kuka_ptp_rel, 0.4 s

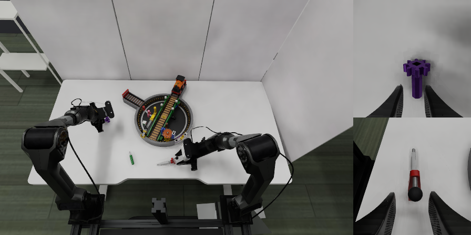R joints 20 106 -35 -103 -46 35, 198 -67 49, -12 72 -69, 99 17 0, 35. L joints 2 105 -56 0 20 72, 398 320 48, 39 1 -92, -86 -35 -37, 21. Camera -106 -36 939, 51 -2 -86, 1 -100 3

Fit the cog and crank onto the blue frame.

R: PTP_REL {A1 1.51, A2 2.86, A3 0.31, A4 4.38, A5 1.20, A6 -4.23}
R: GRIP(33.7)
L: PTP_REL {A1 -0.11, A2 2.58, A3 -0.08, A4 0.67, A5 -2.45, A6 -0.42}
L: GRIP(20.8)
